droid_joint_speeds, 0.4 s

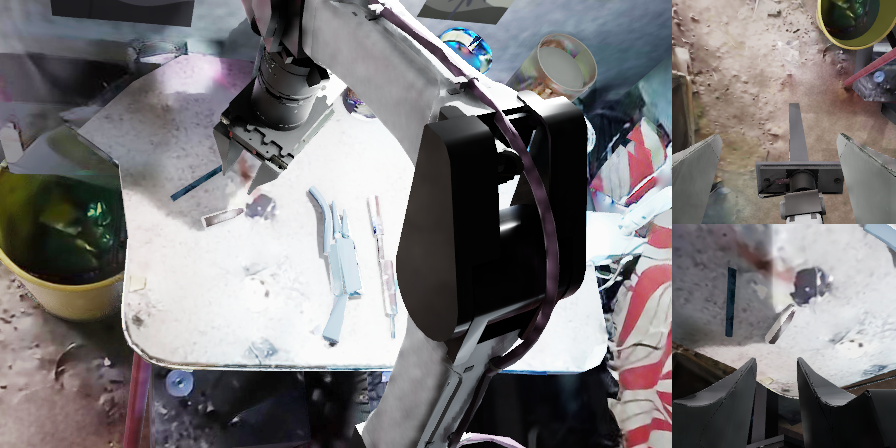R joints 14 111 85 -63 2 56, 327 -123 75, 1 -3 -100, -66 -75 1, 30. L joints 10 86 110 -87 4 9, 277 272 315, 46 1 -89, 0 -100 -1, 87. Camera -3 7 711, 37 -31 -88, -12 -95 28

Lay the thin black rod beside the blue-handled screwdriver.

[0.09, 0.15, 0.11, 0.01, 0.01, 0.32, 0.67, 0.00, 0.00, 0.00, 0.00, 0.00, 0.00, 0.00]
